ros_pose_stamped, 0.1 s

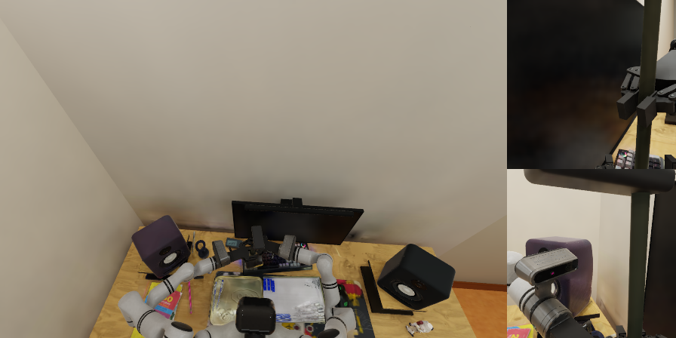R 389 25 315, 32 92 -23, 95 -32 7, 13. L 392 9 240, 46 -86 -22, -89 -45 -9, 62. Camera -59 15 1289, 68 1 -73, 4 -100 2
right_pose: {position: {x: 0.3891, y: 0.0252, z: 0.3152}, orientation: {x: -0.623, y: -0.475, z: -0.519, w: 0.342}}
right_gripper: {position: 0.0128}
left_pose: {position: {x: 0.3916, y: 0.0087, z: 0.2395}, orientation: {x: 0.648, y: -0.434, z: 0.551, w: 0.297}}
left_gripper: {position: 0.0620}

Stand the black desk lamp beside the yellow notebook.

right_pose: {position: {x: 0.3890, y: 0.0250, z: 0.3152}, orientation: {x: -0.623, y: -0.475, z: -0.519, w: 0.342}}
right_gripper: {position: 0.0000}
left_pose: {position: {x: 0.3917, y: 0.0089, z: 0.2393}, orientation: {x: 0.647, y: -0.437, z: 0.549, w: 0.299}}
left_gripper: {position: 0.0202}
